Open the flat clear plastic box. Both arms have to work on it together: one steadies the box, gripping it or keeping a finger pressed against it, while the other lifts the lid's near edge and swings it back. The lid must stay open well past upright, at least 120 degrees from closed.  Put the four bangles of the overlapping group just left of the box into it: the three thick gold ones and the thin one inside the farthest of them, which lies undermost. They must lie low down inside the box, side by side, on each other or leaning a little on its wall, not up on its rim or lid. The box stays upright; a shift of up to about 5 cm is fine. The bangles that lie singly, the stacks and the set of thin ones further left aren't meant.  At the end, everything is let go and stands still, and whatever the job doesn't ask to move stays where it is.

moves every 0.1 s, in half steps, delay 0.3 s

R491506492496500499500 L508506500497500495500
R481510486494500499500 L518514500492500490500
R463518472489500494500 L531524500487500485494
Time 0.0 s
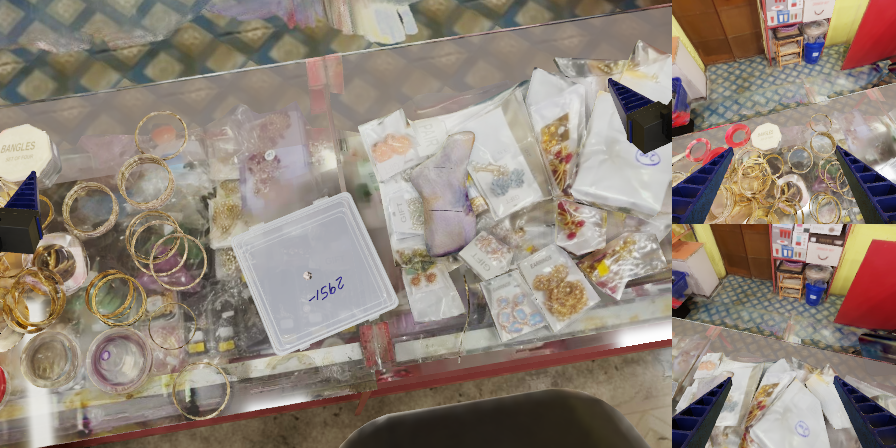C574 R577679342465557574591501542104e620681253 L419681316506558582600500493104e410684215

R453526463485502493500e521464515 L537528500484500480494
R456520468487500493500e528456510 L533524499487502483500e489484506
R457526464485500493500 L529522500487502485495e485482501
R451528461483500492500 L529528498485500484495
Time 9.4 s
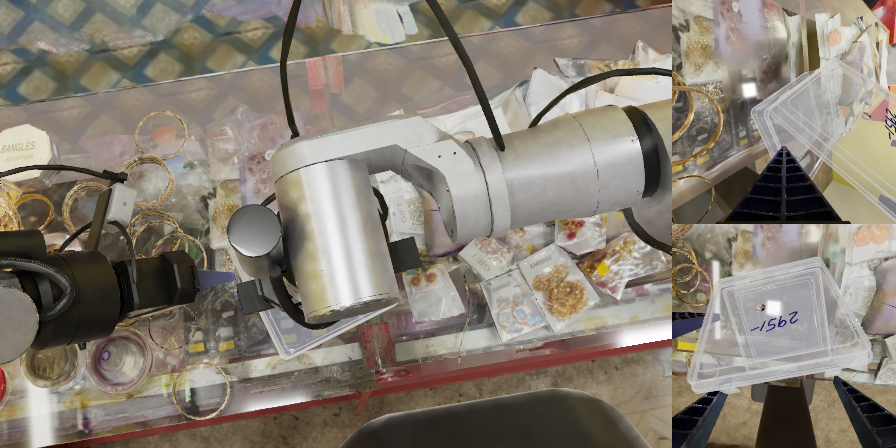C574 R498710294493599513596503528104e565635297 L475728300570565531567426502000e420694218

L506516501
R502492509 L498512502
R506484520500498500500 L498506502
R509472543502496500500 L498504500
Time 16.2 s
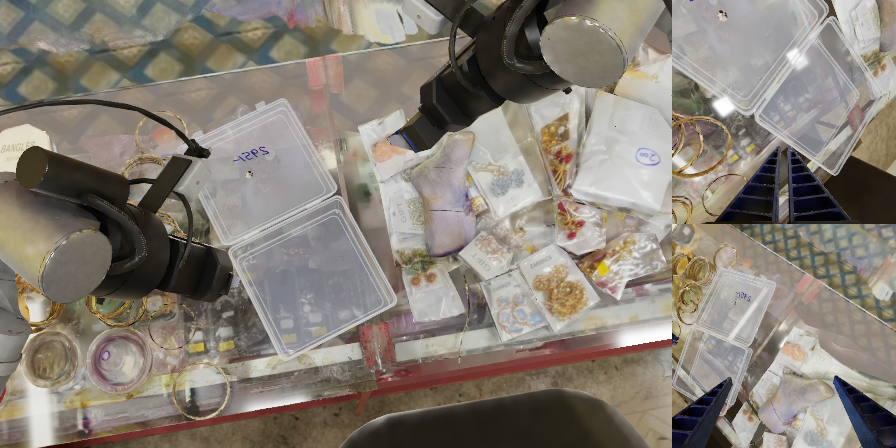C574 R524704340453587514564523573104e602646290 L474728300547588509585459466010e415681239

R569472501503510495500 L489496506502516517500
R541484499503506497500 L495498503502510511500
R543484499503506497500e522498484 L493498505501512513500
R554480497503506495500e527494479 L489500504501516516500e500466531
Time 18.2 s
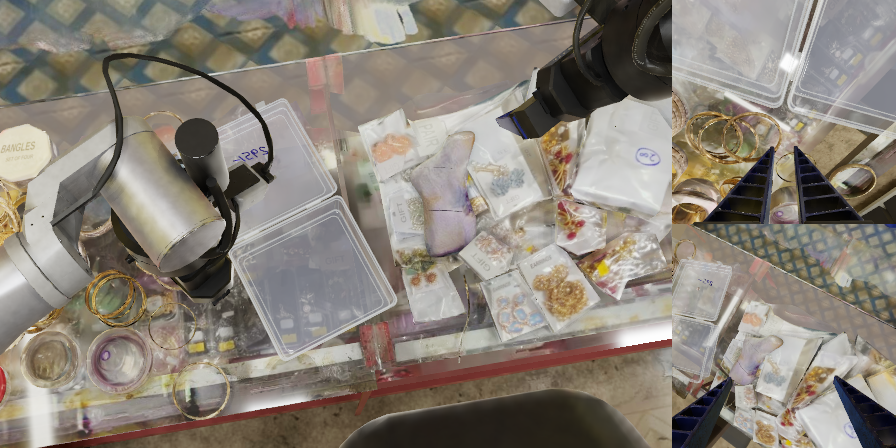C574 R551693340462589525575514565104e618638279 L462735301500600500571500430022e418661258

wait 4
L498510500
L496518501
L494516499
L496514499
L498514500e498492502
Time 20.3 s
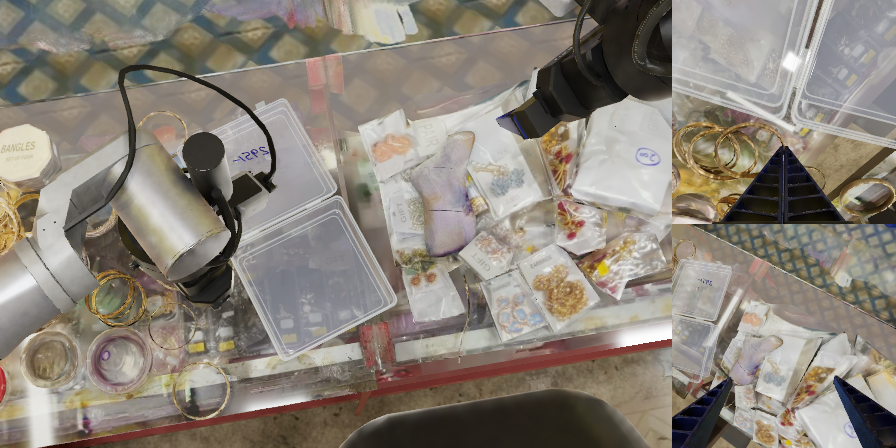C574 R551693340462589525575514565104e618638279 L461740302499600500570501428003e418661258

hold
L500488500
L500474500
L504442501
L510420502
L536440502
L562470499
L571484493e536484532
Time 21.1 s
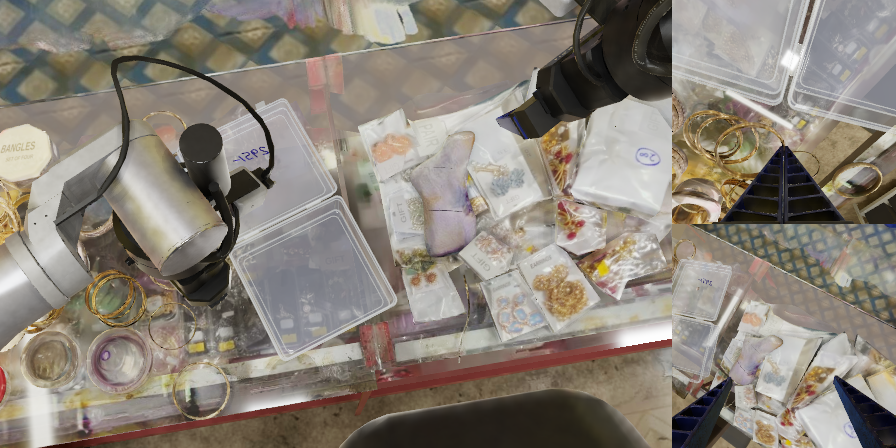C574 R551693340462589525575514565104e618638279 L461733301499600499570500429003e418659259

L569490492e538480533
L569496494
L571498493
L548498496
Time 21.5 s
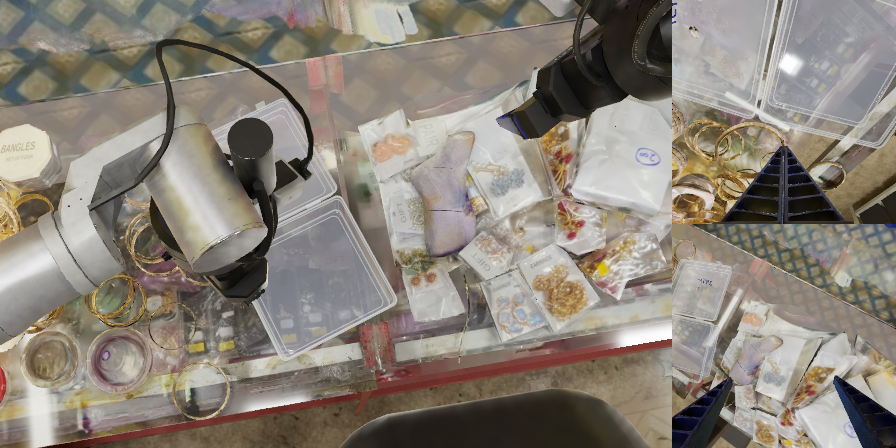C574 R551693340462589525575514565104e618638279 L473727300499600500570501429003e423655264

L537516498
L533532499e526498514
L534532495e526496514
L516518499
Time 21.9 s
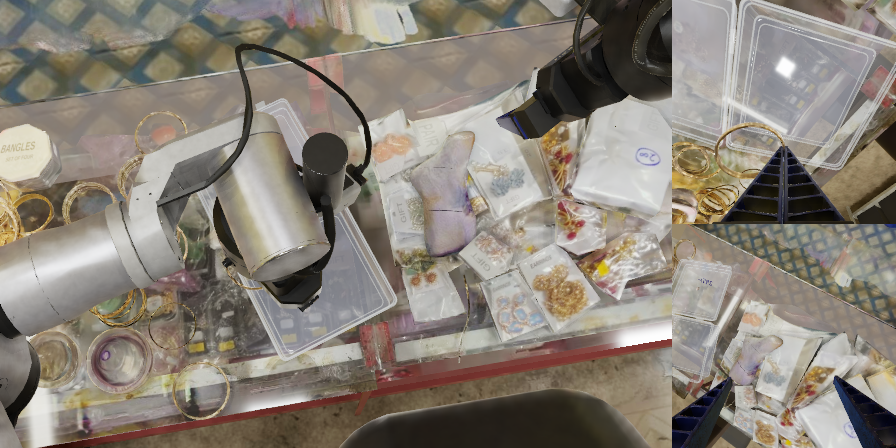C574 R551693340462589525575514565104e618638279 L485728299499600500570501428003e432655270

L506518499
L502522502
L500522498
L500518498
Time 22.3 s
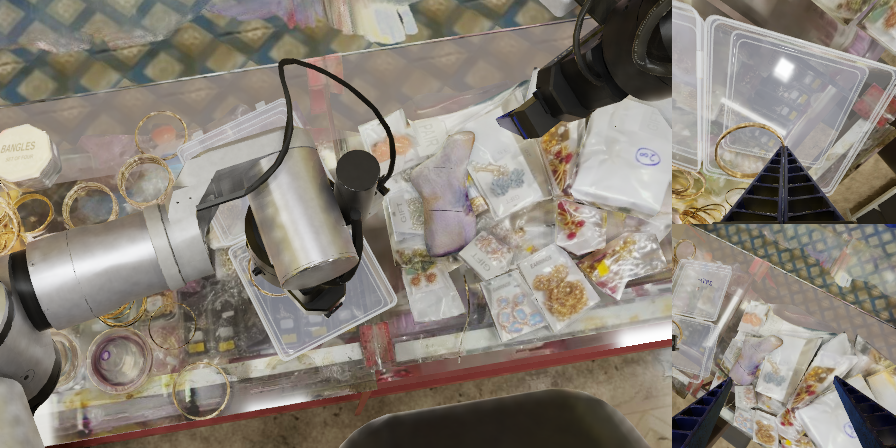C574 R551693340462589525575514565104e618638279 L491733299499600500570501428003e436656271

L500514500
L500512500
L500512500
L500512498
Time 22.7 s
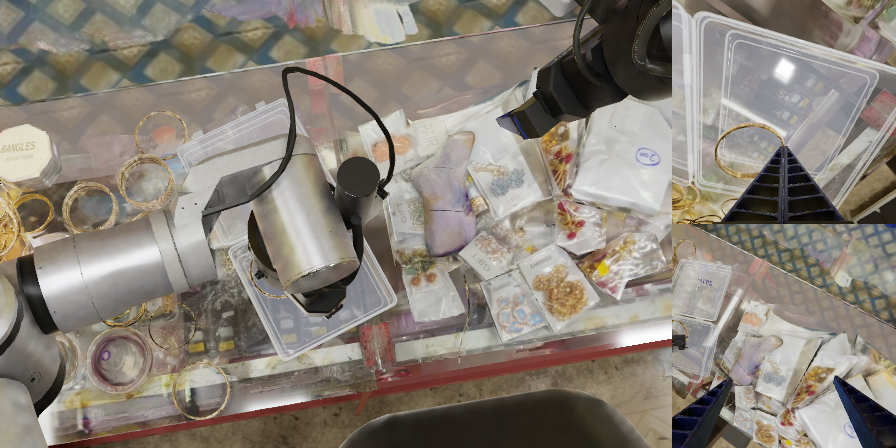C574 R551693340462589525575514565104e618638279 L491737299499600501570501428003e436658271

L500512498
L500508498498500500514
L500504500498500500513
L500502498500498500508
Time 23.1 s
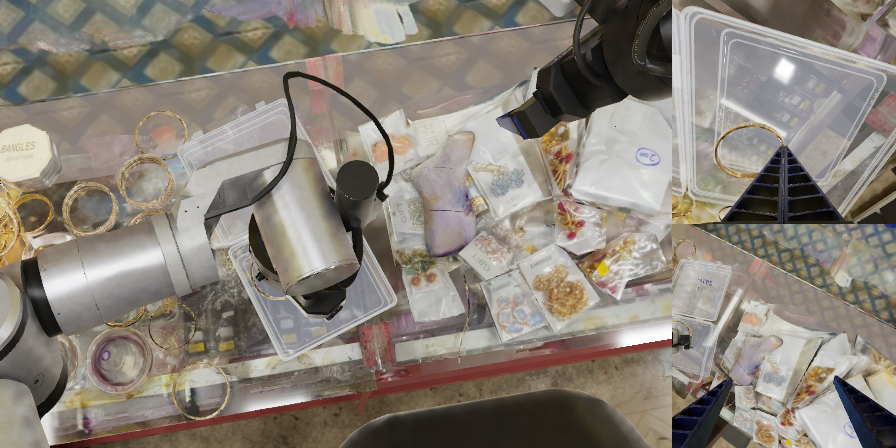C574 R551693340462589525575514565104e618638279 L491740299499600501570501429003e437659271

hold
hold
hold
hold
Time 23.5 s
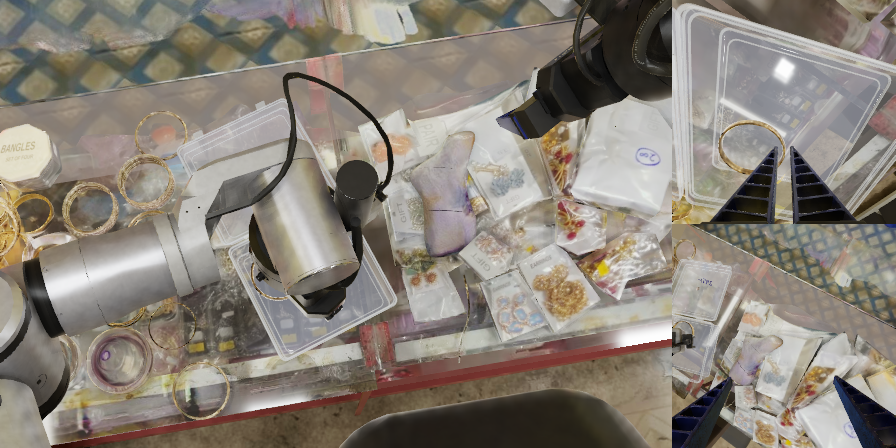C574 R551693340462589525575514565104e618638279 L491740299499600500570501429015e437660271

L500488500
L500476500
L499446504
L499426504
L472444514
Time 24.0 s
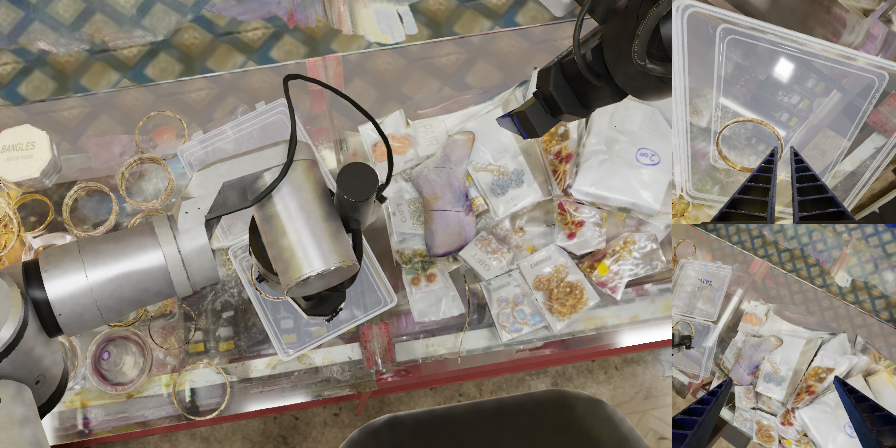C574 R551693340462589525575514565104e618638279 L491739298499600500570501429015e436659271

L447470519
L443484516
L446492515500500498505
L437498517500500498505
